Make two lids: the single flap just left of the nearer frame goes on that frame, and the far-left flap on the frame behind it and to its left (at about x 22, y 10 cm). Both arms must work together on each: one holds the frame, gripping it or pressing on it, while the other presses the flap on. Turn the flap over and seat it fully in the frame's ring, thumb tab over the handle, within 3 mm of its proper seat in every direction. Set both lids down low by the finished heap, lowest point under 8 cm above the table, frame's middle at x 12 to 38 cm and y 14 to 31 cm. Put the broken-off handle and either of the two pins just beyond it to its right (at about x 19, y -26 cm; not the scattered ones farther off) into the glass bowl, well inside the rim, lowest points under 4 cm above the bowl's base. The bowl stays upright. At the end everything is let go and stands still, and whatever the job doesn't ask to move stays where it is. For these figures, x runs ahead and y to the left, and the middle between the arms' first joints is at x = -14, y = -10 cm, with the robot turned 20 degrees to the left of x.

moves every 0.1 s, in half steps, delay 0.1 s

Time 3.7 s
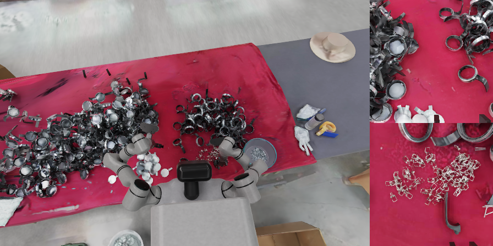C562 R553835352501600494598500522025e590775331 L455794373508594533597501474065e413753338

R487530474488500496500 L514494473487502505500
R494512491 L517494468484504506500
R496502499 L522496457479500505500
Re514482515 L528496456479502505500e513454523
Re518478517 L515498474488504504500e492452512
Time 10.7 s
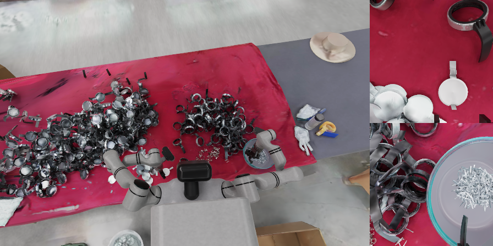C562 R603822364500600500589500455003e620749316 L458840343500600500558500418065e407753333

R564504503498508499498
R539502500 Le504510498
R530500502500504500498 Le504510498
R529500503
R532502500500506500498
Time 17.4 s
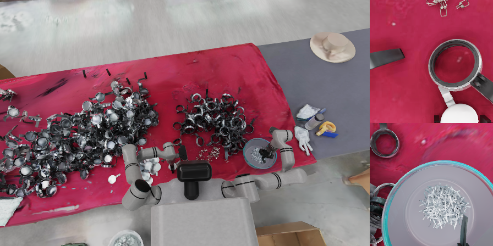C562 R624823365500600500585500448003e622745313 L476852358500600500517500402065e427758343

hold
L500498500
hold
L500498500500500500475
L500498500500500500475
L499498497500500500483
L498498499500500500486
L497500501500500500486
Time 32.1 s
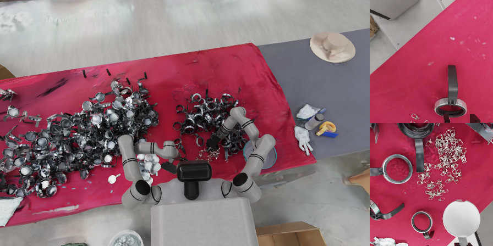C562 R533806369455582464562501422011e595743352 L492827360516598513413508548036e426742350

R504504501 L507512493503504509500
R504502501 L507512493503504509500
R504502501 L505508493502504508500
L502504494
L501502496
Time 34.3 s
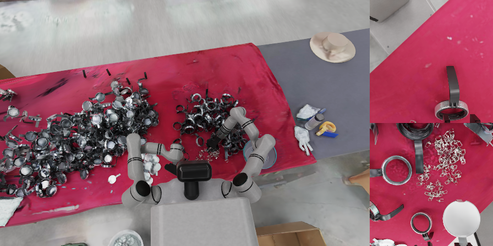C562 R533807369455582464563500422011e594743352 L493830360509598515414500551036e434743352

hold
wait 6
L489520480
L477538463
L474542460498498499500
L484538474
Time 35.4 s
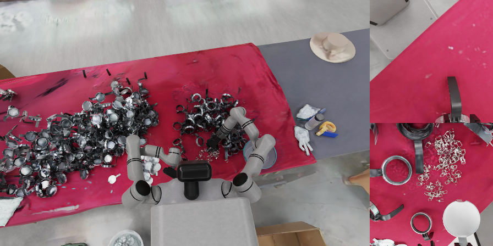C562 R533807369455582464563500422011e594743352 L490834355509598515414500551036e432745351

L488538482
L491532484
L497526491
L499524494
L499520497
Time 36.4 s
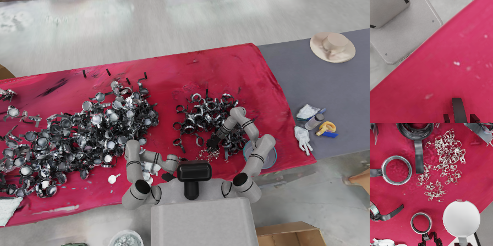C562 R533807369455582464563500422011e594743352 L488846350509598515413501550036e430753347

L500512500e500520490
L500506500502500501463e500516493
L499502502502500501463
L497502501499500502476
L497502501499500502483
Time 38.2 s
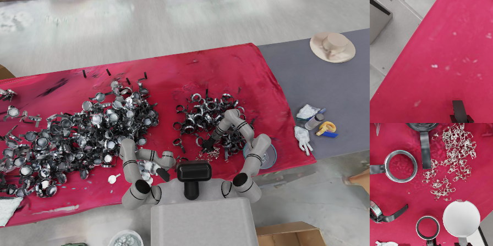C562 R525812370455582466560500420011e590746354 L485844353513598512431500572017e424748347

R438536501500504500490 L484510520500532500490e480494494
R437536500 L491514516500516500490e488510489
R438534499499504502490 L498516503
R439534497499506502490 L504510498
R442534492 L503504499
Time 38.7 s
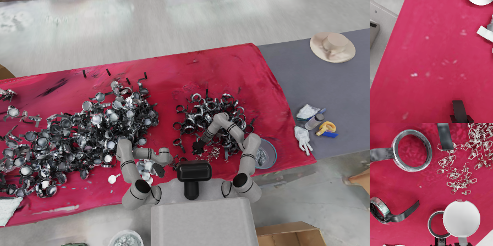C562 R510821370454582467557499418011e580751356 L482847356514599509444500583017e421748346

R449530487
R451528483
R469518488
R473514486 Le497512493
R474516485 Le496514492
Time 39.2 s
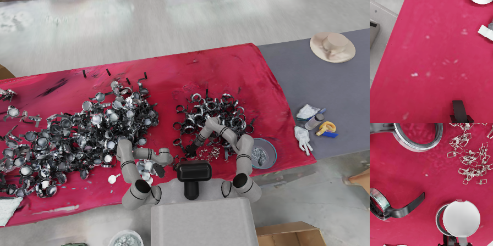C562 R500827367453582468556499417011e573755356 L482847356515598509444500583017e421748345

R472516481
R482510490
R487510491
R486510493
R485508490
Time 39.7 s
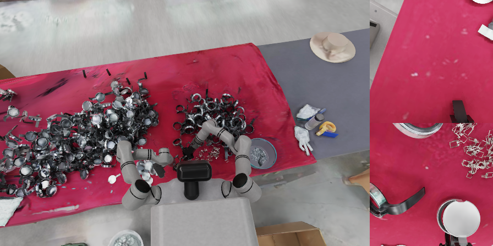C562 R495830365453582468556499417011e571757355 L482847356515598509444500583017e420750344

R488508492
R488508492
R488508492
R488506492
R491506496
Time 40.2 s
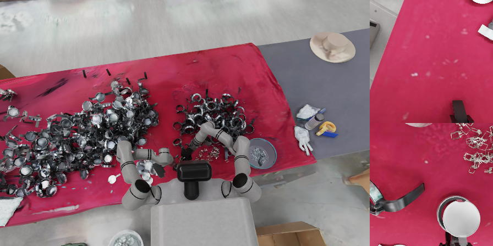C562 R493832363453582468556499417011e570758355 L482847356515598509444500583017e420750344

R494504498
Re499510494
Re501510496
R499502494
R499500497
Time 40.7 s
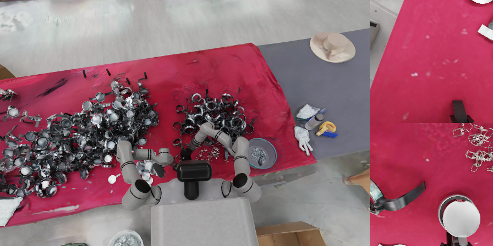C562 R492833363453582468556500417011e569759354 L482847356515598509444500583017e420750344

hold
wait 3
R495502497
R493506493
R490508493501502503490
R492510494
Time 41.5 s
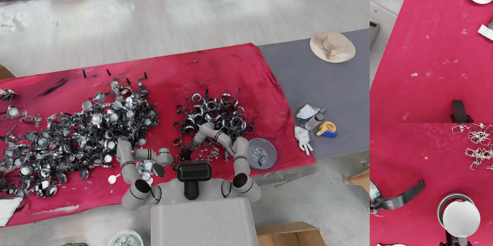C562 R491833362453582468556500417011e568760354 L482847356515598509444500583017e420750344

R493510493
R493508495
R497508498
R500510500
R502510501
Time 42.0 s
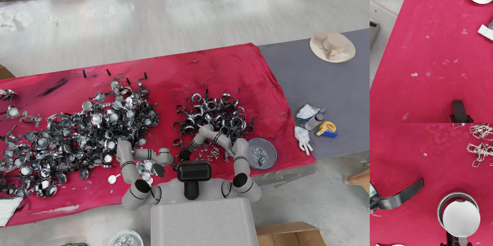C562 R490835361452582468556500417011e568761353 L482847356515598509444500583017e420750344

R502510501
R499508502
R497508498
R495508497
R493508495
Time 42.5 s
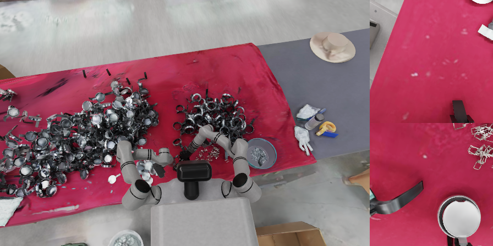C562 R490837361452582468556500417011e568762352 L482847356515598509444500583017e420750344

R493508495
R495508494
R495508494
R495508494
R495508494
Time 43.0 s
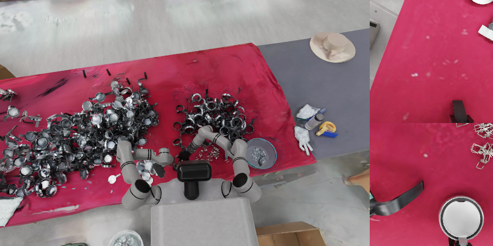C562 R489838361452582468555500417011e567762352 L482847356515599509444501583017e420750344

R500500500
hold
hold
hold
R500500500500500500514
R500500500500500500512
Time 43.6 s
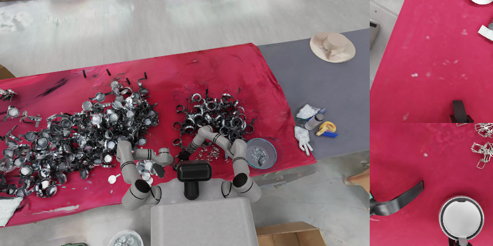C562 R489838361452582468556500417012e567762352 L482847356514599509444500583017e420750344

R500500500500500500510
hold
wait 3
R503498502
R507496505
R510494507
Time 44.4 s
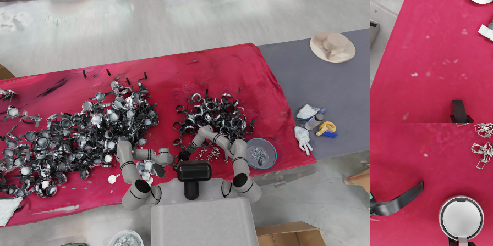C562 R489838361452582468556500417022e567762352 L482847356515598509444500583017e420750344

R507496505
R507498505
R509498504
R511498505
R510502507
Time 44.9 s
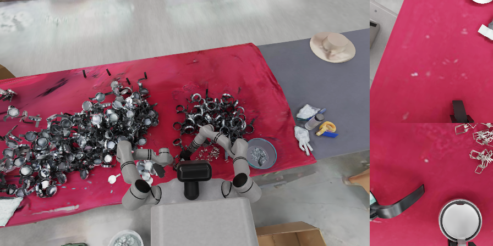C562 R491837362452582468556500417022e568762352 L482847356515598509444500583017e420750344

R508506506
R508508506
R504504501
R504504501
R506506502
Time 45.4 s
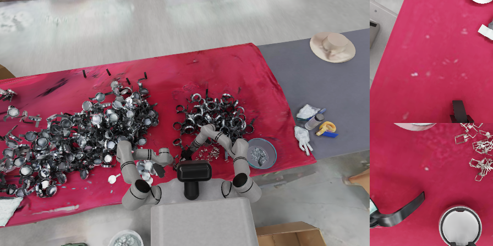C562 R493839363452582468556501417022e568762352 L482847356515598509444500583017e420750344

R509508504
R506504502
R504504501
R505506503
R507508505
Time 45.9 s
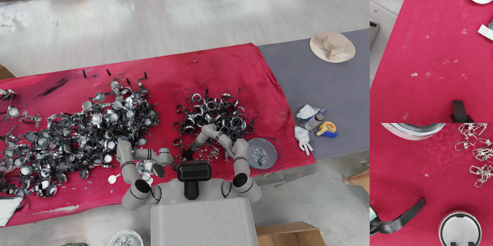C562 R495840365452582468556501417022e568762352 L482847356515598509444500583017e420750344

R504506501
R503504499501500498500
R506506502
R508508506
R508506506
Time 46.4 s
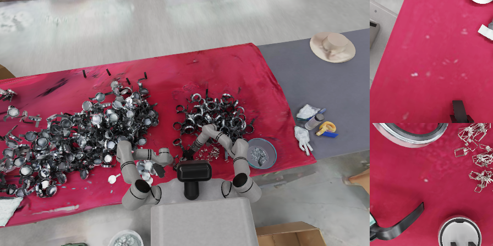C562 R496841365453582468556500417022e568762352 L482847356515598509444500583017e420750344

R505506506
R507508507
R507508505
R502506501
R498506499
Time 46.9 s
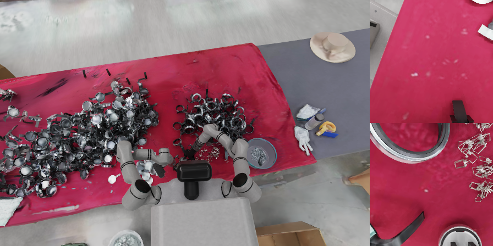C562 R498843367453583469556500417022e568762352 L482847356515598509444500583017e420750344

R497506498
R494508498
R494508498
R495506497
R495508497
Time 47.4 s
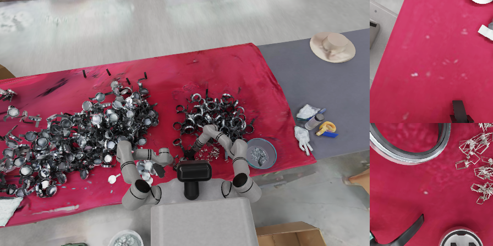C562 R498845366453582469555500417022e567763352 L482847356515598509444500583017e420750344

R495510497
R495510497
R500500500
hold
hold
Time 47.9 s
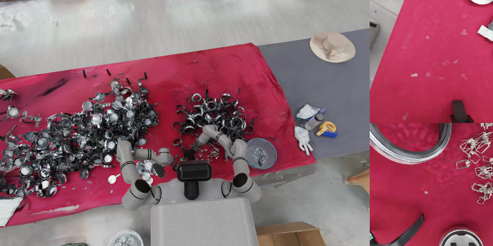C562 R497845366453582469556500417022e567762352 L482847356514599509444500583017e420750344

hold
hold
R514478507
R529452518
R541440526
R528464516
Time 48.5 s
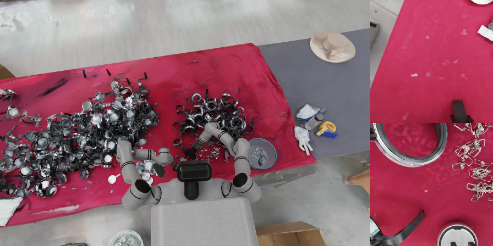C562 R501839368453582469556500417022e570760353 L482847356514599509444500583017e420750344

R534468507504492498500
R547460498508486496500
R545464505508488496500
R547474498509486494500 L499470504
R550476491512482494500 L494440508500498500490
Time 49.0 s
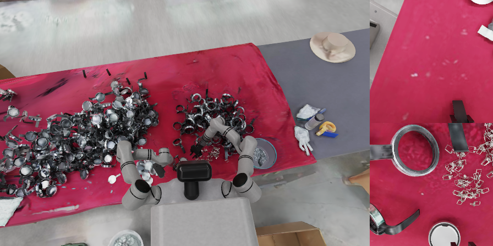C562 R510830369457585469563503422022e578755354 L482846356514599509444501583017e420749345

R557478491513480492500 L493428514
R564480491514478490500 L480436522502496501490
R568478489515476489500 L474438531503494499490
R557484491511482491500 L475452529502494501490
R559490492513482492491e531496487 L468470536500488500490
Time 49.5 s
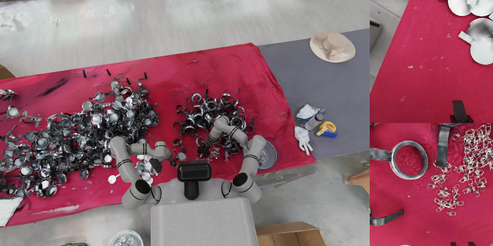C562 R524824366469591472577507436022e588750353 L478831360514598510441501581017e416738345

R568494489516476491491e537496482 L457480548500480500490e472490484
R557496491511482491493 L461486543502482501490e477496484
R551500494511484491500 L461494539500484500490
R552504492513480492500 L456498547500482500490
R556506492513482492500 L450498555502480501490
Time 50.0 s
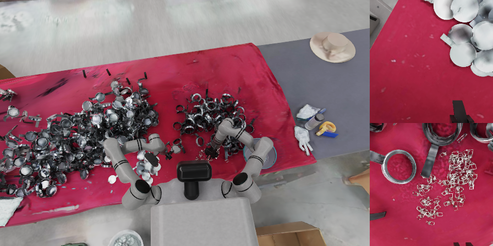C562 R537823364480595478587508452013e595748350 L469827370512599511430501572017e411735343

R556510492513482492500 L454498553501482498490
R557514491513480492500 L453498555501482498490
R556514492513480492500 L451498554500482500490
R561518493514480490500 L454502553500480500490
R563520493514480490500 L453504555501478498490
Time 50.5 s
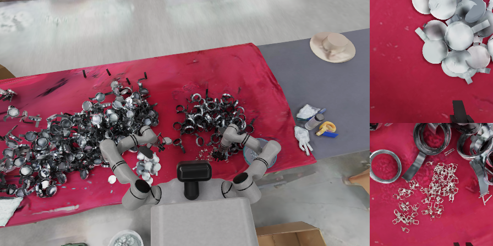C562 R551826361490599487595506470013e603747344 L456827384510599513420500559017e408734341

R554518491513482492500 L461506546501484498490
R556522492516480491500e530508460 L467520541500486500490
R564528491517474490500e534510451 L467534541500486500490
R544518492510484492500 L481526524500494500490
R524534497504496498500 L489532512498496499490
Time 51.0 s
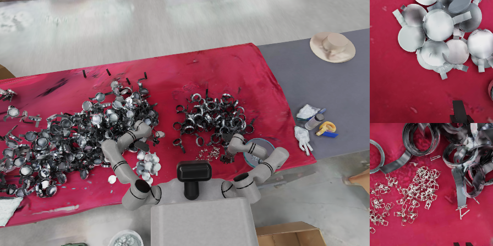C562 R565832358499600498599501490013e611748335 L446831395508599515412500548017e410737342

R515558503503498499500 L491544513
R516564494 L489548512500496500490
R504534498 L493550510
R500510500 L493552510500496500490
L495542504
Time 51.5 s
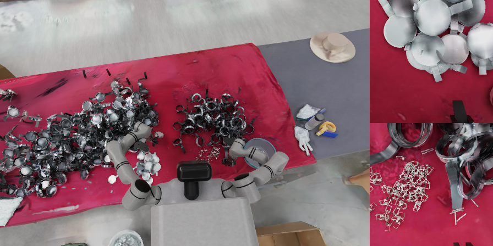C562 R568842358500600499600500491013e612752330 L443842399508599515410500545017e413743342

L503526499
L502512501
L500506500
L499502502502502501519
L500500500500502500519
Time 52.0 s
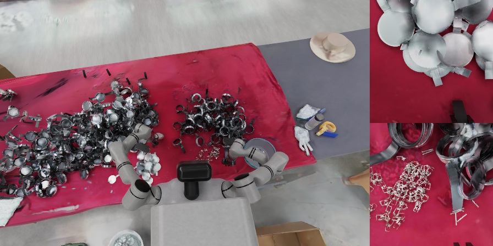C562 R568842358500600499600500492013e612753330 L443847399508599515410500544018e415746342

L500500500500500500517
hold
hold
hold
hold
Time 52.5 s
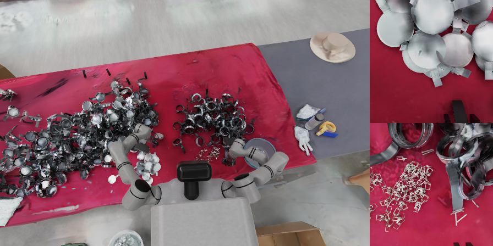C562 R568842358500600499600500491013e612753330 L443847399508599515410500544035e414746342

L500470500
L500440500
L497446505
L497450505e486480495
L498448499e486480495
L496448502
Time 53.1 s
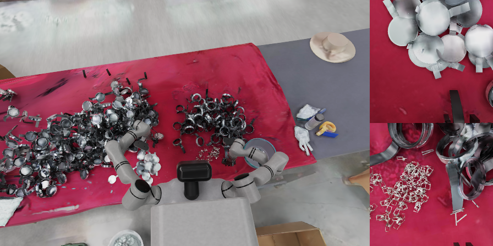C562 R568842358500600499600500491013e612753330 L443835399508599515410501544035e412741342

L496470499
L501474503
L500474500
L501472503
L500478500
